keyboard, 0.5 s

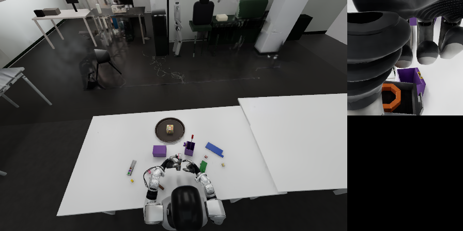R 52 955 347, -100 -6 5, -3 -26 -96, 51, tips -10 -70 134, -11 -135 132, 4 -79 86, 19 -84 84, 33 -87 74. L 12 919 357, 100 6 -6, 5 21 98, 39, tips -13 71 136, -15 124 135, -1 79 85, 14 83 83, 28 83 77. Camera 1062, -1 77 64, 100 2 0

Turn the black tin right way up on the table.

R> d6 f1 s1 z4 L> x39
